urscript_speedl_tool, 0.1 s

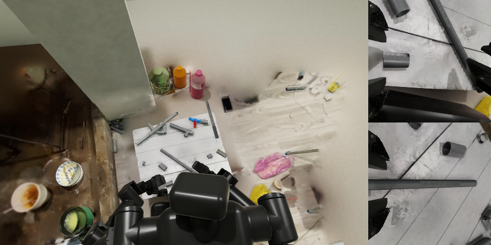R 39 1446 239, -48 82 33, 57 1 82, 45. L -144 1443 152, 47 87 18, 37 0 -93, 56. Camera 1509, -1 93 37, 100 1 0

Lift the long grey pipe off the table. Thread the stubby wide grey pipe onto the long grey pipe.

speedl(in_tool([0.011, -0.015, 0.003, 0.01, 0.02, 0.04]), a=5) # right
rq_move(118) # right
speedl(in_tool([0.002, 0.004, 0.011, 0.00, 0.00, 0.00]), a=5) # left
rq_move(85) # left
